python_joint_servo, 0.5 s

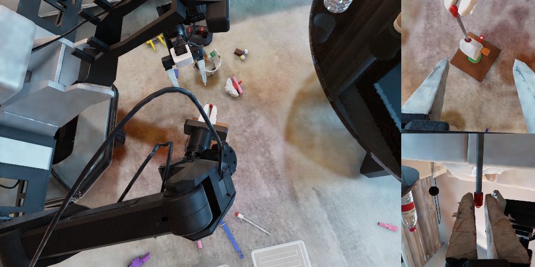R joints 30 110 -41 -71 40 130, 323 -3 320, 21 95 -25, -98 22 0, 9. L joints -45 89 -27 -50 5 57, 269 69 339, 28 -61 -74, -95 -31 -11, 69. Camera 298 -308 987, 0 33 -94, 100 0 0
right.servo_j([0.522, 1.926, -0.709, -1.245, 0.707, 2.273])
right.gripper.move(0.009)
left.servo_j([-0.783, 1.562, -0.472, -0.875, 0.090, 0.989])
left.gripper.move(0.069)

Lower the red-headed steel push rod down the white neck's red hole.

right.servo_j([0.490, 2.022, -0.754, -1.301, 0.740, 2.275])
right.gripper.move(0.000)
left.gripper.move(0.070)
